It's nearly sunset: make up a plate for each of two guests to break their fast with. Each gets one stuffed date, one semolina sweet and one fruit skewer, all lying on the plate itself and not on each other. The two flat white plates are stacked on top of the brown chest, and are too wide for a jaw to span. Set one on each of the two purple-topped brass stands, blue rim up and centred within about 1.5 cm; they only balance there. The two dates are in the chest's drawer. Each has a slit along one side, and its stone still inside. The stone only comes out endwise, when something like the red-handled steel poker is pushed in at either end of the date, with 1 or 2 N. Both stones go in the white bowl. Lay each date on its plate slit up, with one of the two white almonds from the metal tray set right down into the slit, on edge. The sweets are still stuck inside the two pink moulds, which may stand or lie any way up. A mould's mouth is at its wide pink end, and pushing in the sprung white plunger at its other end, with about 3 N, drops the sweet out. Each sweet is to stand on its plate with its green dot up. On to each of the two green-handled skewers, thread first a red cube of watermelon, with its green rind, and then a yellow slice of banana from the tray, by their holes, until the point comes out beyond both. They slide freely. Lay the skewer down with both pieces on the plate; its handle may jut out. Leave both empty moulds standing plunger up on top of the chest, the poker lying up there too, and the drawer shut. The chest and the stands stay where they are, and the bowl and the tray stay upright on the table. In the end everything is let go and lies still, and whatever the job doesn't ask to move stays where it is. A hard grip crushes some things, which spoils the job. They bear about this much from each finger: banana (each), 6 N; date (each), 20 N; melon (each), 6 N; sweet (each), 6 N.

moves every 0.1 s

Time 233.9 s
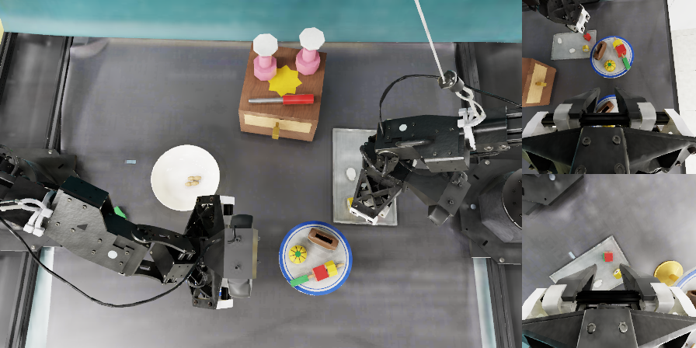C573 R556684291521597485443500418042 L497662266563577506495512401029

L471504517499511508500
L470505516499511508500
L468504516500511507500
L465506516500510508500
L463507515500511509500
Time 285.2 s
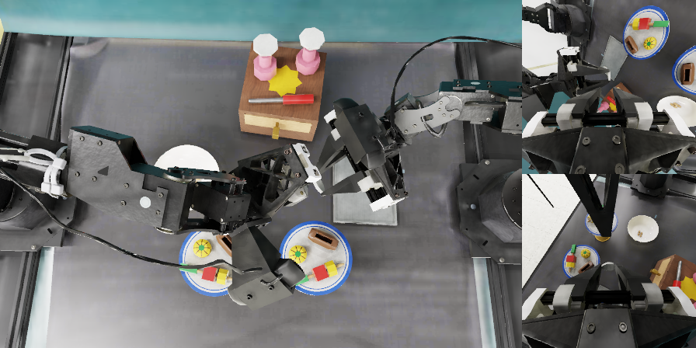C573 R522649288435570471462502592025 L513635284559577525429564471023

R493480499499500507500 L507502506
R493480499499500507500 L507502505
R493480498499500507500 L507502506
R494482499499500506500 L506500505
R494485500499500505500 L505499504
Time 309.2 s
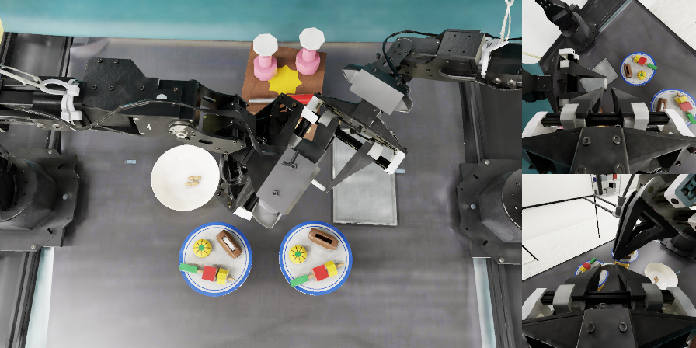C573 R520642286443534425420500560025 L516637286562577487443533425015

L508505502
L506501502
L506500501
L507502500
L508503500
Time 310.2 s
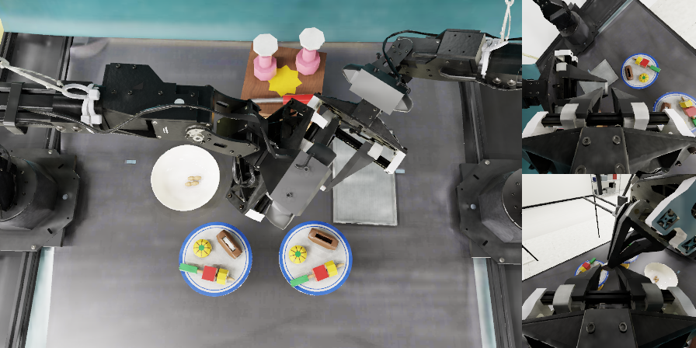C573 R520642286443534425420500560025 L519640286562577486443533425015

hold
hold
hold
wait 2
L501499501500500501484
L501499500499500501484
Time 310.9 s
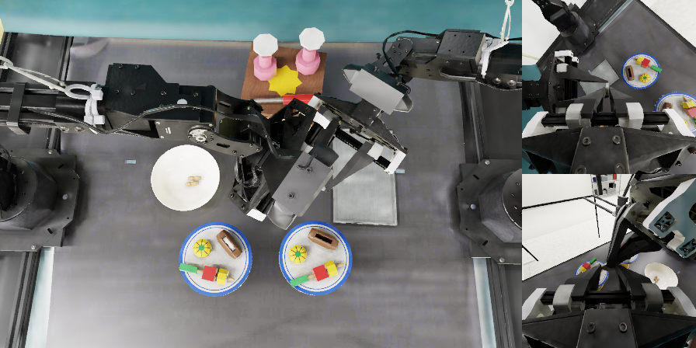C573 R520642286443534425420500560025 L520640286562577487442533425005

L499499499499500500495
L499499500499500500496
L499499500500500500496
hold
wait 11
R500500500500500499514
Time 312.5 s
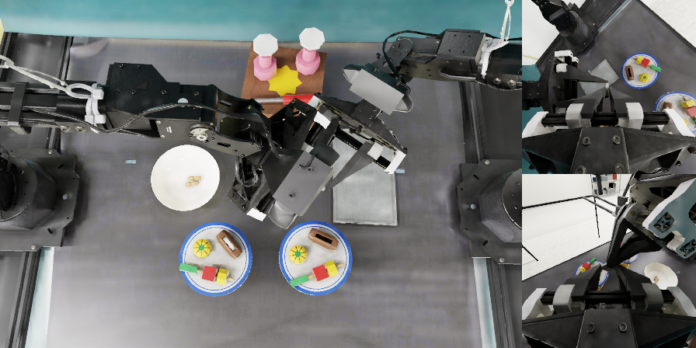C573 R520642286443534425420500560027 L520640286561578486442533425005

R500499501500500500514
R500500500500500500509
hold
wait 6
R507496509 L497505493498499501495
R513491519 L494511486497498501495
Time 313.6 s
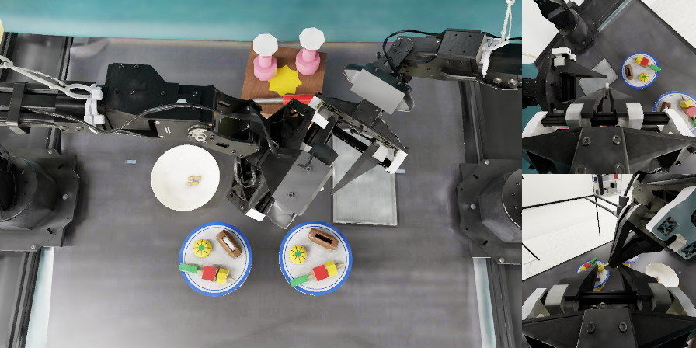C573 R521641287444534424420500559038 L519641286561578486443531424005

R518490528500502500500 L500518479493496503495
R521490531500505500500 L505526476490494506495
R523494528500508499500 L509533476487492508495
R525499525499510498500 L512536476487492509496
R518504515499508497500 L509526483492495506495
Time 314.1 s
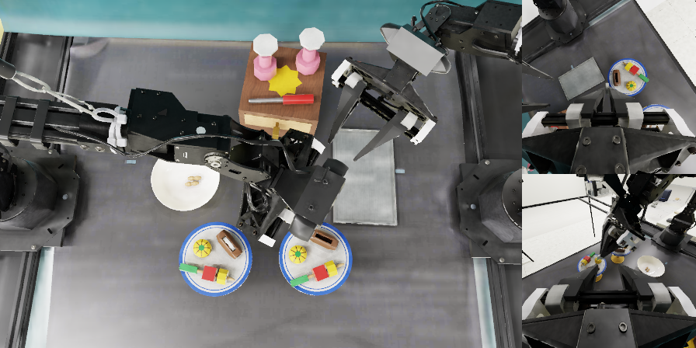C573 R529637298437534430425499566038 L520651278555581481451513414005

R516505512499507498500 L510520484493497504496
R515505510498507498500 L511519484493497503496
R515505512498507498500 L511519485494496503496
R513505511498507498500 L510516485495497503495
R512506508498506498500 L510513488497499501496
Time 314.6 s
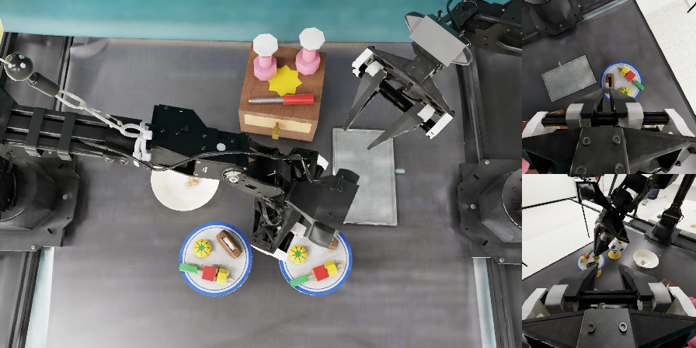C573 R535636302432534435431499572038 L522658273552582477456503410005

R512506507498505498500 L509510491
R511506507499505498500 L509509494
R510506507499505498500 L508509494
R509507506498505498500 L508509493
R509507507498505498500 L508508493
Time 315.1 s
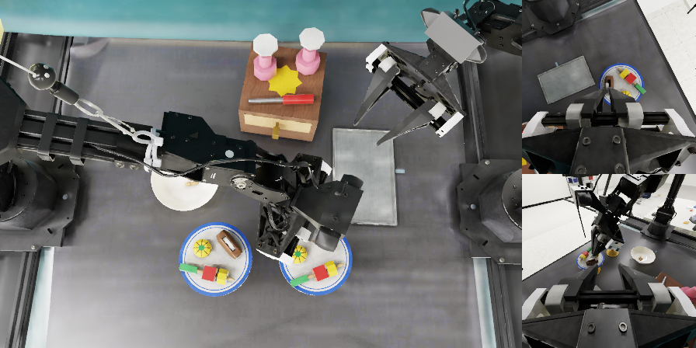C573 R538637304428534439435499576038 L524661272553582477456502410005

R508507506498505498500 L507507493
R506506504498503498500 L506504494
R503506502498502498500 L505503495
R502506502 L505503496
R503507501498501498500 L504502495
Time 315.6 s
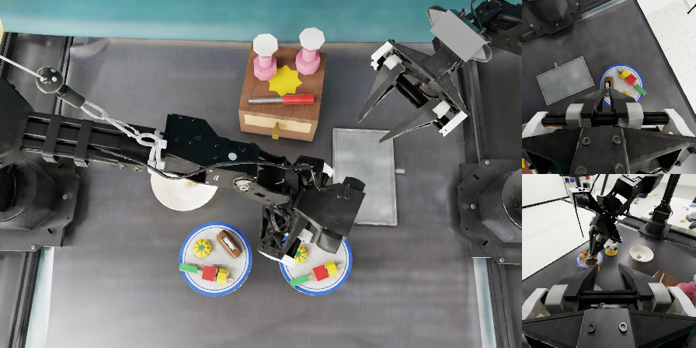C573 R539637305427534441437499577038 L525662272553582476456502410005

R503506501498501498500 L504502495
R502505501 L503502496
R501503501 L502502498
R500503501
R500502501
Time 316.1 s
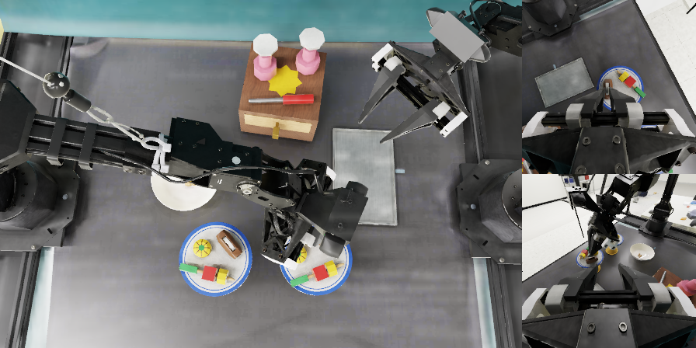C573 R540638305427534441437501578038 L526662270553582476456502410005

hold
hold
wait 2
L500503500500502499495
L500506499500504497495
L499509501500503498495
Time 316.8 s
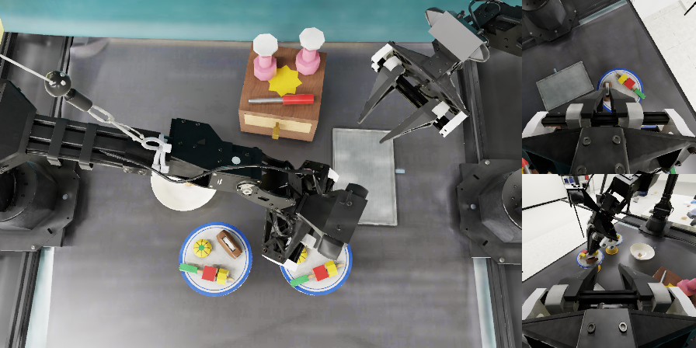C573 R540638305427534441437501578038 L527662269555580474453504412005

L497512503
L496511503
L496509504
L496508504
L496507504
L496507504
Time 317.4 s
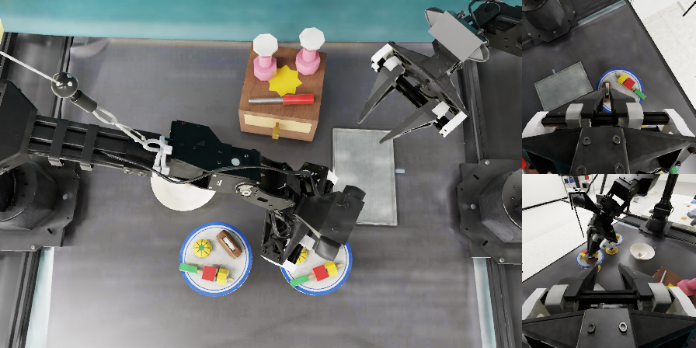C573 R540638305427534441437502578038 L527663269555579474453503412005

L496507504
L497505503
L499503503
L500502503
L500501503
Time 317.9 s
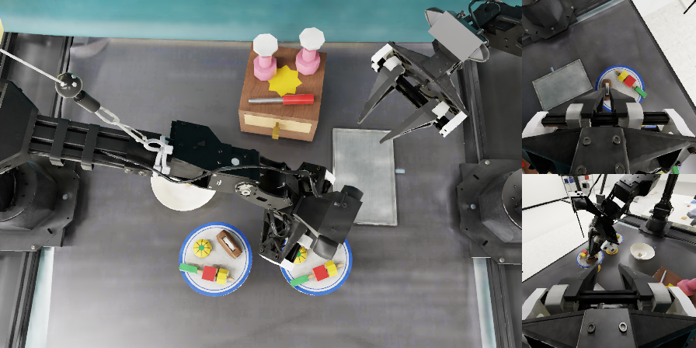C573 R540638305427534441437502578038 L526665270554580474453503412005

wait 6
L500500501
hold
hold
hold
hold
L500501501500500501495
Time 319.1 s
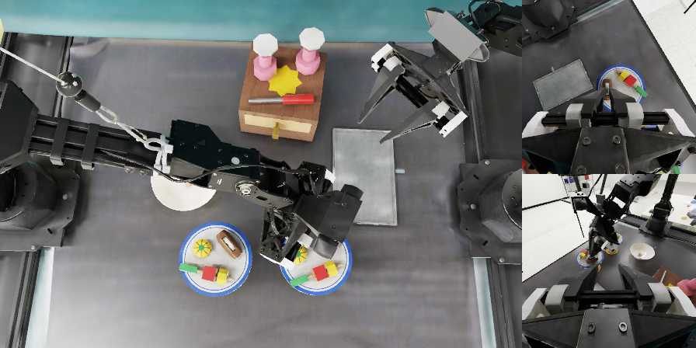C573 R540638305427534441437502578038 L526665270554580474453503412005

L501502501
L500503500
L502501500
L502501499500500500495
L502502499
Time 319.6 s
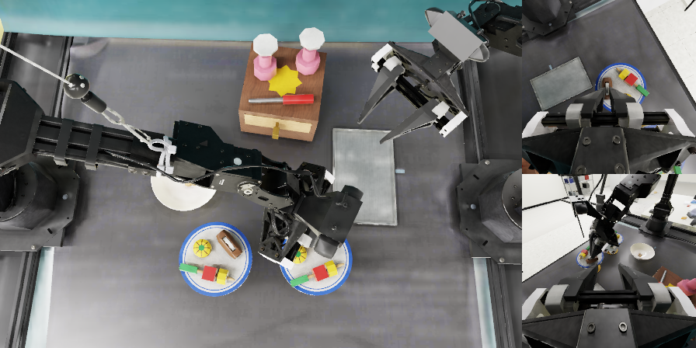C573 R540638305427534441437502578038 L526667270552581474452503412005

L502502500500499501495
L502501499
hold
L500500500
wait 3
L500499500500500500514
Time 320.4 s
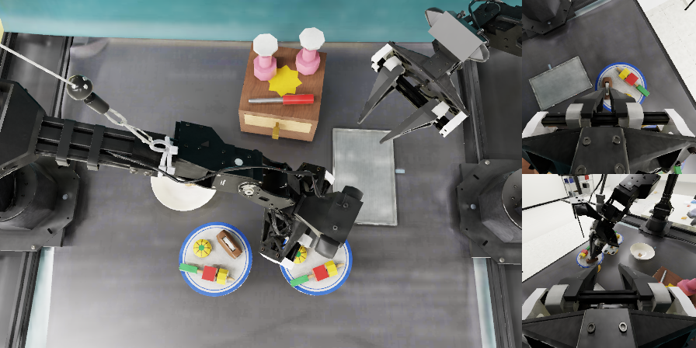C573 R540638305427534441437502578038 L526667270552582474453502412005

L501499499500500500511
L500500499500500500508
hold
hold
hold
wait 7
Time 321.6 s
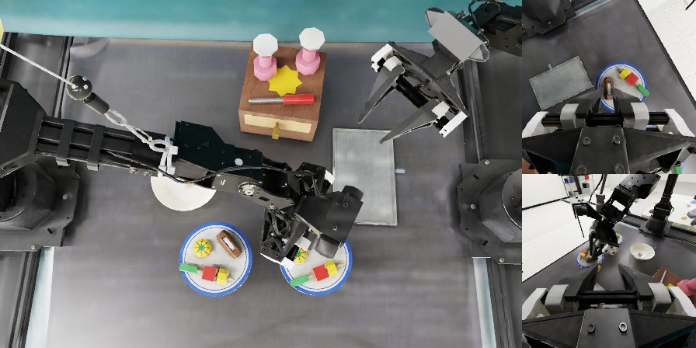C573 R540638305427534441437502578038 L526667271552582474453502412015

R502496491502500499523 L497490501
R503493482503499498523 L493479502
R504493477504498498513 L485468504
R504494477504497498500 L479458506499498497500
R504496480504498498500 L476456506499497496500
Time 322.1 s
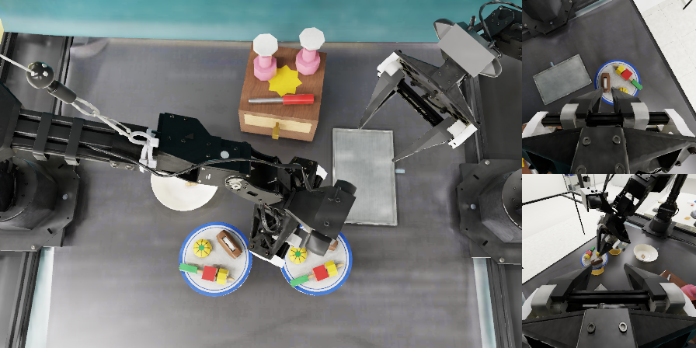C573 R541635299429539441436499577061 L521660271551582474453502412015

R505496482503498498500 L472461507500497496540
R506497482503498497500 L469465509500497497540
R506497482503498498500 L469468507499497497531
R507498482504498498500 L466470507499497497511
R508498482504498498500 L464472508499497497500
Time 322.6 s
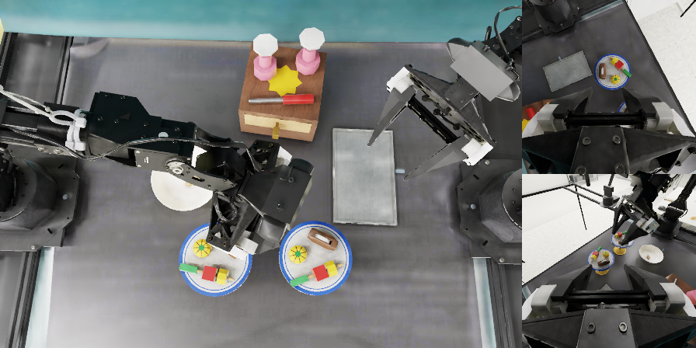C573 R543633291432544442434497575061 L508648273555580476456503410060

R508498483503498497500 L465474509500496498500
R509499483503498497500 L464477509500496498500
R509500483503498497500 L462480509499497498500
R509500484504499498500 L463483507499497498500
R510501485504499498500 L462485508499496498500
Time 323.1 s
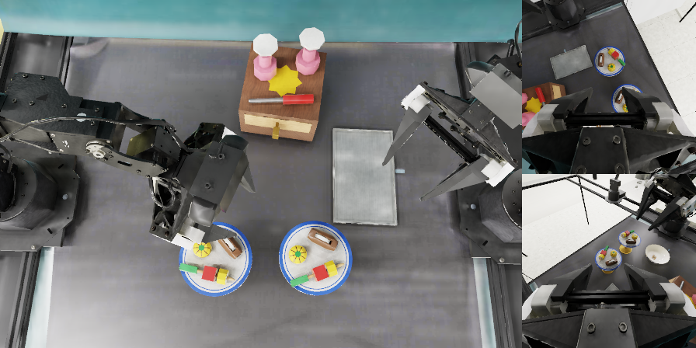C573 R547631284435549442432496573061 L492638276559578478461503408060

R511500485503498498500 L460487508499496498500
R511501486503498497500 L461490508500497498500
R511502486503499497500 L461494508500497498500
R512502485503498497500 L460498508500496499500
R511502487503498498500 L461499508499496499500
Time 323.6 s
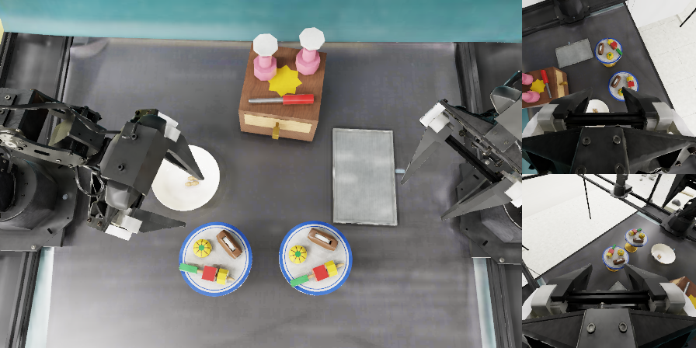C573 R553630277437553443430494571061 L475633279563575480466504406060

R512503488503498497500 L461503508499497500500
R513503489503499497500 L461505508500497500500
R512503489503499497500 L464507508500496500500
R508503493502499498500 L476507506500497500500
R506504495 L481509504
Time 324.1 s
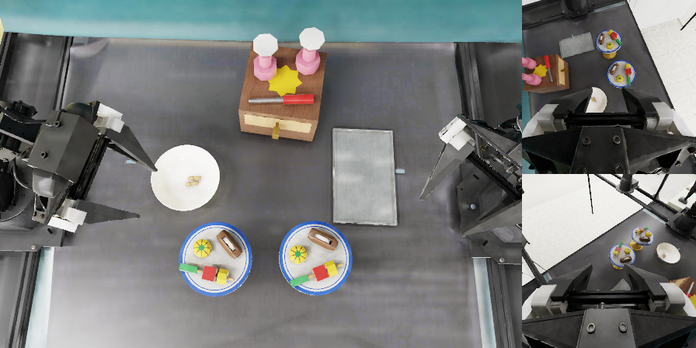C573 R558630272440557444429493570061 L461633282566573482469504405060

R506504496501500498500 L483511504500498501500
R506504495501499498500 L483511504
R505504496 L486510504
R503504497501499498500 L489509503500499502500
R502504498 L491509503500498502500
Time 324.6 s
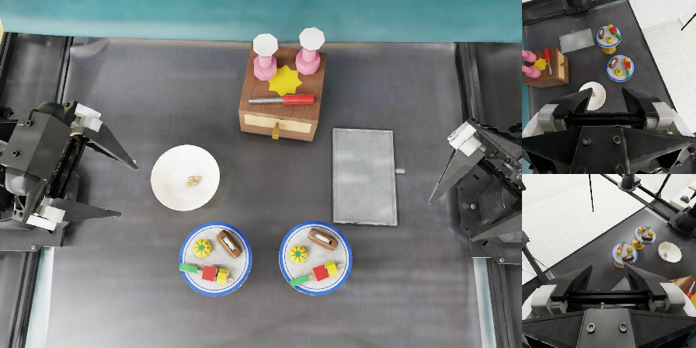C573 R561630271441559445428492569061 L454635283567572483471504404060

R502504498 L492509503
R502504498 L493509502
R502504498500500498500 L493509502500499501500
R501504498 L494509502
R500503500 L497508501
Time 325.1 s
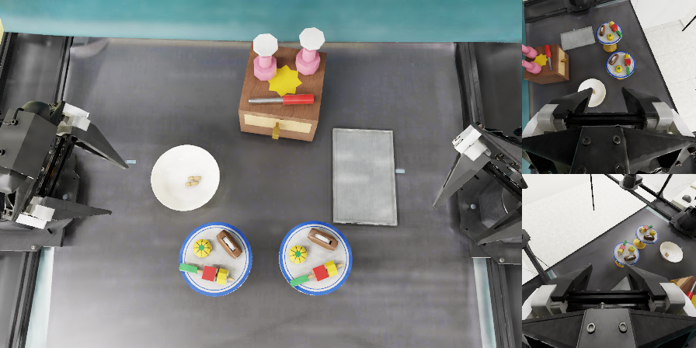C573 R562630270441559445428491568061 L450636284568571484472504404060

R499503500 L500507501
R499503500 L501507501
R498503501 L501507501
R498503500 L502506501
R498503501 L501507501
R499502500 L502505501
L501503500
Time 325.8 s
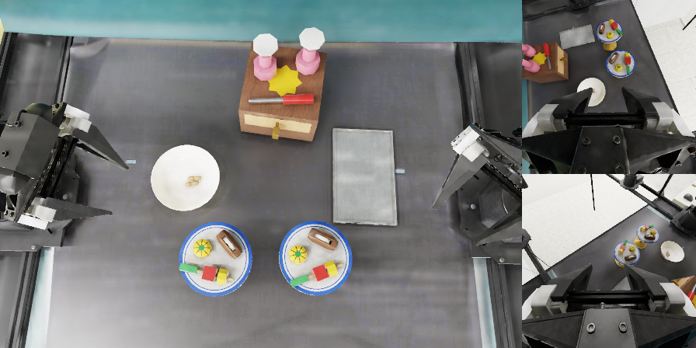C573 R562630269442560445427492568061 L450637284567572484472504404060

L501502501
hold
hold
hold
hold
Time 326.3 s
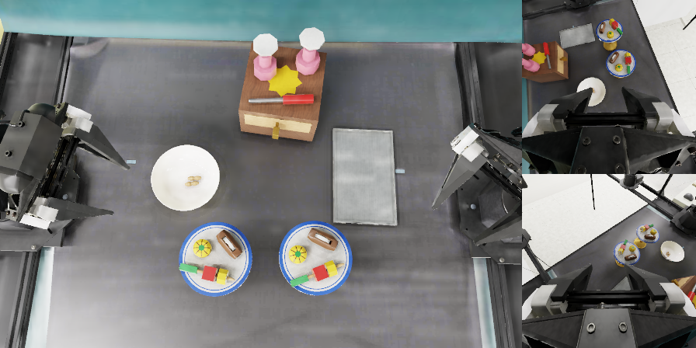C573 R562631270442560445427492568061 L451637284567572484473504404060

hold
hold
hold
hold
hold
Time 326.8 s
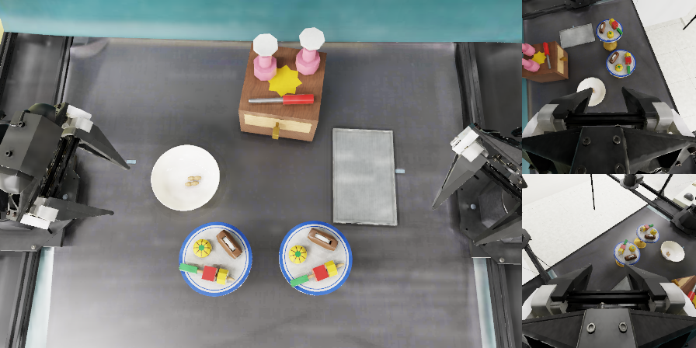C573 R562631270442560445427492568061 L451637284567572484473504404060

hold
hold
hold
hold
hold
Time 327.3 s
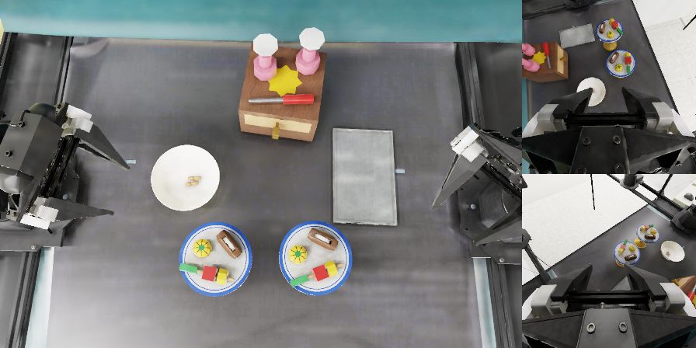C573 R562631270442560445427493568061 L451637284567572484473504404060

done
